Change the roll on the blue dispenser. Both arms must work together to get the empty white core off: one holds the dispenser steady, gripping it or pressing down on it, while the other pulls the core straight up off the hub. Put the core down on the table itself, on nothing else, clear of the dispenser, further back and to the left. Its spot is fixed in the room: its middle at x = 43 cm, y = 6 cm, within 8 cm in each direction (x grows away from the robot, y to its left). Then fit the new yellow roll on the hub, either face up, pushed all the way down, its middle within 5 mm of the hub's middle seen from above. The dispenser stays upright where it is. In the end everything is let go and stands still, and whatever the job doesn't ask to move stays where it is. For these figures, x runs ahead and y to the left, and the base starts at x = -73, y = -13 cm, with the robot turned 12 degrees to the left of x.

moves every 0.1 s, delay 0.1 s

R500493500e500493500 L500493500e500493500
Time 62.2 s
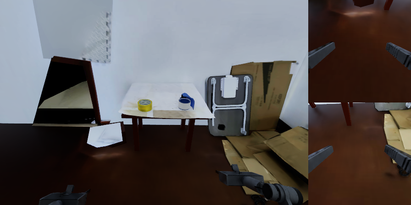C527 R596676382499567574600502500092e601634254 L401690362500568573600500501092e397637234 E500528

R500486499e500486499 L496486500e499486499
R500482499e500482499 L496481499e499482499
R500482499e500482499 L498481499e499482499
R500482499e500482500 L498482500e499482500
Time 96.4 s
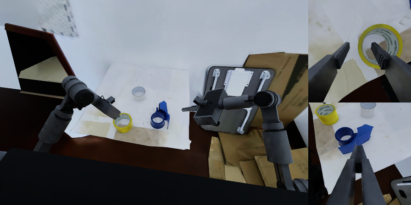C551 R532638350438570536550500586000e599619264 L450654353521594527580499440038e404622285 E508552

L500515499500500500490
L500514500500501501492
L500507500500500500470
L500502500500500500472
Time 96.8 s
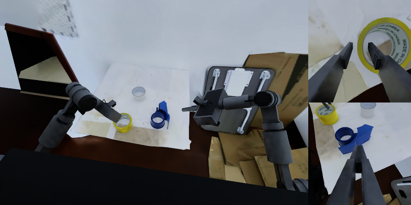C551 R532638350438570536550500586000e599619264 L450660353521594527580499440022e403624282 E508552

L500500500500500500483
L500499500500500500491
L500499500500500500491
L500500500500500500491
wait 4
L500492500
L500484500
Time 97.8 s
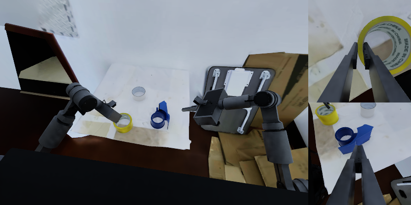C551 R532638350438570536550500586000e599619264 L450660353521594527580499440009e403623283 E508552

L501471501
L501461501
L510459502501501499491
L519462502501503499491
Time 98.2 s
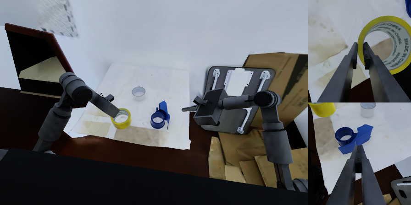C551 R532638350438570536550500586000e599619264 L450648353520594527580500440009e406620289 E508552

L536476504502505498491
L550488505503507497491
L555494504503508497491
L556495505504507497491
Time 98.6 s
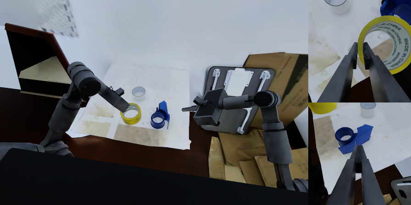C551 R532638350438570536550500586000e599619264 L466639354525593527575499434009e415616295 E508552

L555496505503507497491
L553496504503507497491
L541498504503506497491
L529502503502504498491
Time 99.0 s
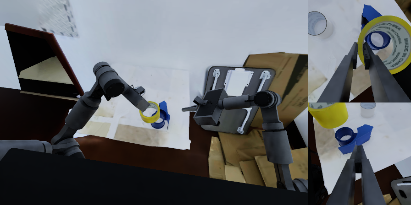C551 R532638350438570536550500586000e599619264 L488638356532590529568499426009e425613297 E508552

L517507501
L509510500500501500491
L504512500
L501514500
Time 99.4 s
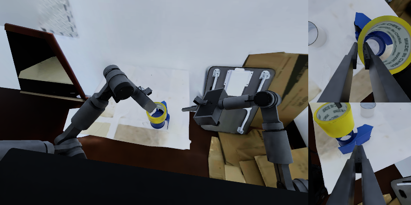C551 R532638350438570536550500586000e599619264 L495641357534589529566499425009e427612296 E508552

L500509500
L500502500
hold
hold
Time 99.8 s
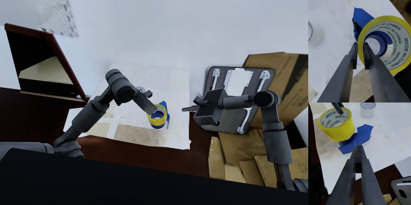C551 R532638350438570536550500586000e599619264 L495644356534590528566499425009e426614295 E508552

L500504501501500499491
L500508501
L500509501
L500507501
L501506501
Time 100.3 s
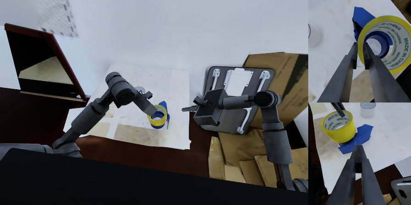C551 R532638350438570536550500586000e599619264 L495646357535589530566499425009e425615294 E508552

L501505501
L501503501
L502502501
L502502502499501501492
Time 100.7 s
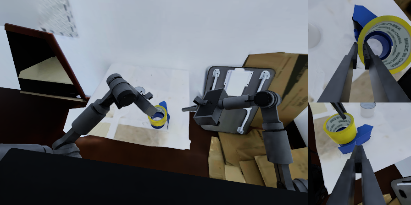C551 R532638350438570536550500586000e599619264 L496648358535589530566499425009e425615294 E508552

L502502502497500502492
L502502501496500504491
L502502502496500505491
L503503502497500505492
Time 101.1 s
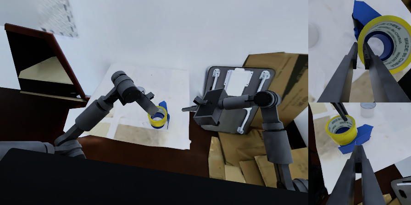C551 R532638349438570536550500586000e599619264 L496650358531592526565500424009e428613296 E508552

L502504501497500504492
L501506500
L501508500
L500510500
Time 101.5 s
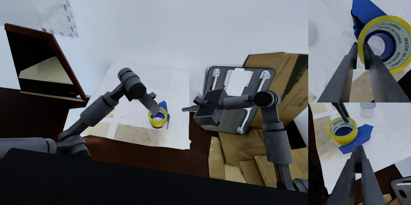C551 R532638349438570536550500586000e599619264 L497652359526594522565500424009e430610298 E508552

L500510500
L500506500
hold
hold
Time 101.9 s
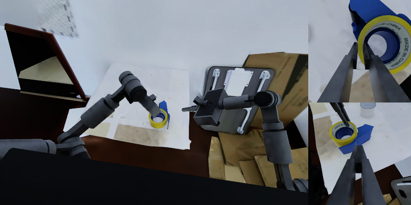C551 R532638349438570536550500586000e599619264 L497655358527594522566499424009e430611297 E508552

hold
L500500500500500500514
L500500500500500500513
L500500500500500500509
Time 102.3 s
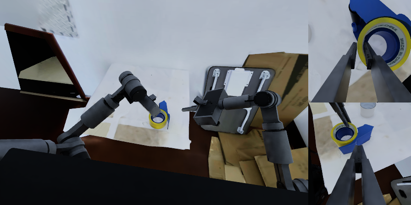C551 R532638349438570536550500586000e599619264 L497655358527594522566499424017e430611297 E508552

hold
hold
hold
L500493500
L500486500
